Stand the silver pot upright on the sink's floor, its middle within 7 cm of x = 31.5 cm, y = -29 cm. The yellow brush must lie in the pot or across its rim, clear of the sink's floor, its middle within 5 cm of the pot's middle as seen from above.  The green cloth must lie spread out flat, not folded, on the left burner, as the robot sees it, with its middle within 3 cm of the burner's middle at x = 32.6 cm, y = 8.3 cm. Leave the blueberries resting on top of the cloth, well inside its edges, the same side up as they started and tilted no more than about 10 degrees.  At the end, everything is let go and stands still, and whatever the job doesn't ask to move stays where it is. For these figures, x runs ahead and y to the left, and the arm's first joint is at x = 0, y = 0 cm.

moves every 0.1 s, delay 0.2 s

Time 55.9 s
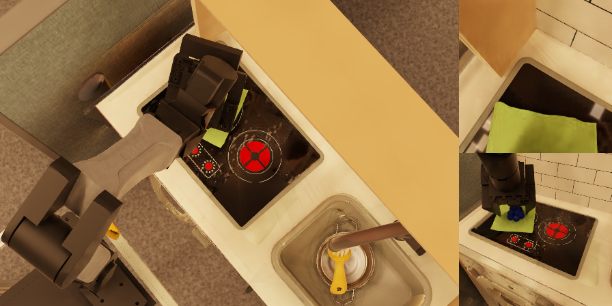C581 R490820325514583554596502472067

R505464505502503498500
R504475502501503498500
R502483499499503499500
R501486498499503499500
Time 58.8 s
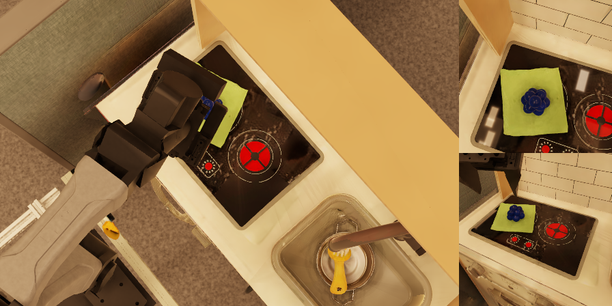C581 R483793308526585546586500450067

R498506497
R498505497
R498504497
R499502499
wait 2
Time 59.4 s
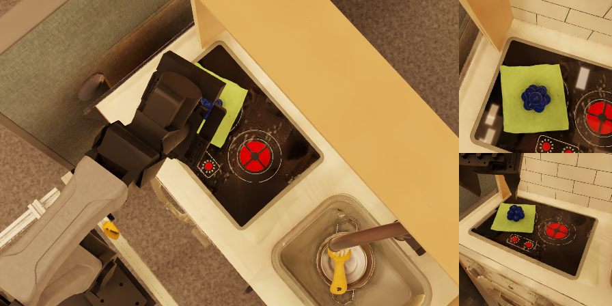C581 R482795307526585545586500450067

hold
hold
hold
hold
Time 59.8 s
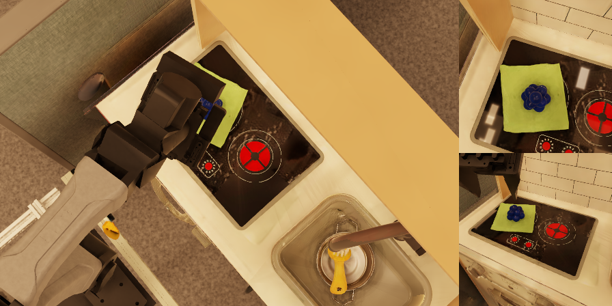C581 R482795307526585545586500450067

hold
hold
hold
hold
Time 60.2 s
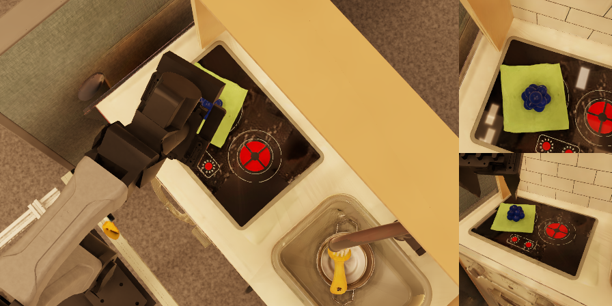C581 R482795307526586545586500450067

hold
hold
hold
hold
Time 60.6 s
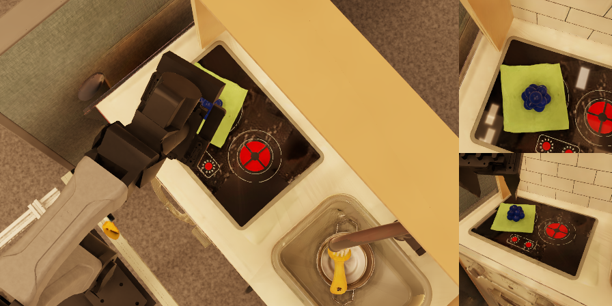C581 R482795307526586545586500450067

done
